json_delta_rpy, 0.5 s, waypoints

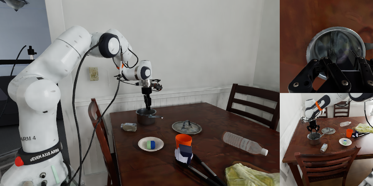R 717 125 109, 2 -7 -100, -58 -81 5, 47. Camera -110 -617 494, 69 69 -23, 70 -71 -3

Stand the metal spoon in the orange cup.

{"arm": {"position": {"x": 1.8, "y": 2.0, "z": -12.4}, "rotation": {"roll": 1.5, "pitch": -0.5, "yaw": 0.1}, "grip": 0.29}}
